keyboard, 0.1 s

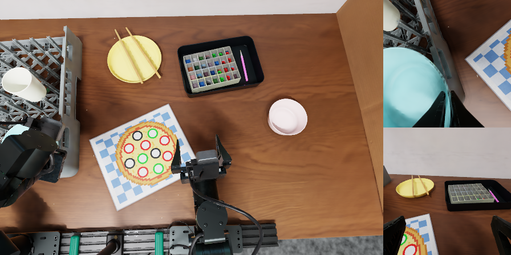R 23 531 109, -14 12 98, 99 -1 14, 91. L -329 541 94, -13 85 51, 93 28 -23, 5. Camera 699, 2 96 27, 100 -2 0

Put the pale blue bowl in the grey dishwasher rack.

L> a14 r1 w4 q3 x5
